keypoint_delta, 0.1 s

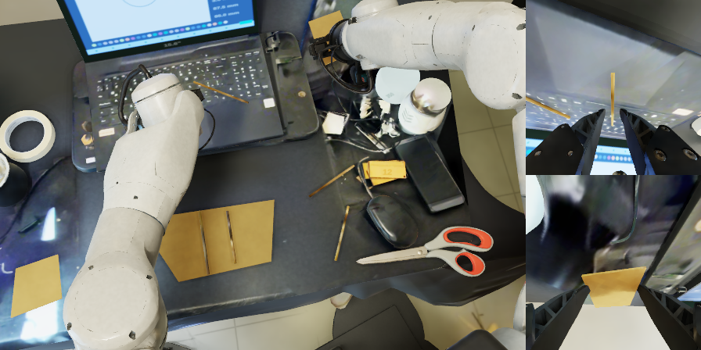R 146 920 607, -14 86 48, -96 0 -28, 72. L -193 918 455, -22 87 44, -89 0 -46, 23. Camera 965, 0 94 33, 100 0 0

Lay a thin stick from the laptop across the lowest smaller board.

R480494444461501501494501476 L500500500496500498504500502
